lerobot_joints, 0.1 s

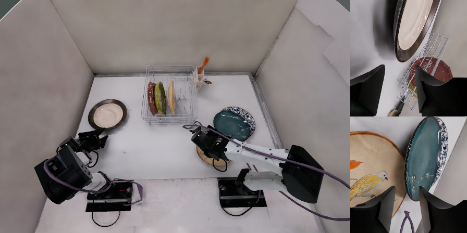R joints 52 73 35 -30 47 -9, 231 -221 92, 73 -26 -63, 44 -52 73, 38. L joints 41 79 12 29 38 -69, 280 381 56, 87 -5 -49, 50 7 87, 47. Camera -105 8 852, 52 -2 -86, -3 -100 0
{"right_j1.pos": 52.0, "right_j2.pos": 72.9, "right_j3.pos": 34.8, "right_j4.pos": -29.7, "right_j5.pos": 47.4, "right_j6.pos": -8.8, "right_grip.pos": 42, "left_j1.pos": 41.4, "left_j2.pos": 79.2, "left_j3.pos": 11.9, "left_j4.pos": 28.6, "left_j5.pos": 37.7, "left_j6.pos": -69.0, "left_grip.pos": 52}

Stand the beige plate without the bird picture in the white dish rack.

{"right_j1.pos": 52.6, "right_j2.pos": 74.4, "right_j3.pos": 32.5, "right_j4.pos": -30.7, "right_j5.pos": 51.1, "right_j6.pos": -9.0, "right_grip.pos": 43, "left_j1.pos": 41.4, "left_j2.pos": 79.2, "left_j3.pos": 11.9, "left_j4.pos": 28.6, "left_j5.pos": 37.7, "left_j6.pos": -69.0, "left_grip.pos": 52}
